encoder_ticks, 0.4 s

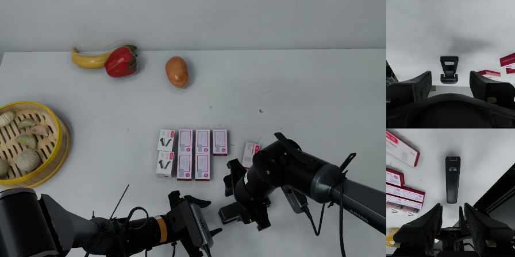R joints 44 92 -53 16 52 101, 173 -62 92, -9 22 -97, -91 -41 -1, 50. L joints -58 99 -16 10 -45 -1, 152 -5 48, 31 -75 -59, 92 38 -1, 57. Camera 3 2 830, 43 4 -90, 3 -100 -3
2550,3097,1448,2225,2645,3192,50,1385,3172,1860,2167,1541,2034,57

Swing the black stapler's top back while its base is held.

2543,3098,1443,2238,2653,3189,51,1379,3185,1858,2157,1531,2039,56
